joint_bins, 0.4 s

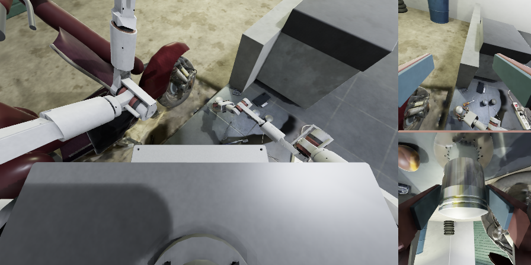R joints 133 -80 -146 -52 18 37 -148, 715 -147 72, 68 17 -71, -25 97 0, 59. L joints -143 -114 124 -99 -6 90 -24, 721 -57 766, 70 -57 -44, -55 -82 18, 78. Torso joints 13. Base. Camera 117 1 947, 37 0 -93, 0 -100 0

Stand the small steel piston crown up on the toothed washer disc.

130 122 124 145 128 117 129 59 128 128 128 128 128 128 128 255 128 128 128 128
